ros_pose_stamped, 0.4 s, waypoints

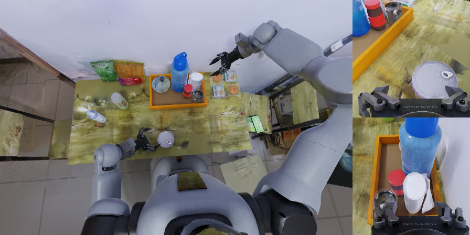R 613 -205 233, 5 57 -82, 100 -8 0, 69. L 279 135 121, 35 -60 -72, -88 -47 -3, 101. Camera 160 34 957, 25 -3 -97, -8 -100 1
right_pose: {position: {x: 0.6130, y: -0.2048, z: 0.2333}, orientation: {x: -0.699, y: -0.648, z: -0.223, w: 0.204}}
right_gripper: {position: 0.0692}
left_pose: {position: {x: 0.2785, y: 0.1354, z: 0.1213}, orientation: {x: 0.793, y: -0.481, z: 0.328, w: 0.179}}
left_gripper: {position: 0.1010}

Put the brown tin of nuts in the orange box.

right_pose: {position: {x: 0.6129, y: -0.2045, z: 0.2333}, orientation: {x: -0.699, y: -0.648, z: -0.222, w: 0.204}}
left_pose: {position: {x: 0.2524, y: 0.1402, z: 0.1152}, orientation: {x: 0.792, y: -0.479, z: 0.329, w: 0.188}}
left_gripper: {position: 0.1018}
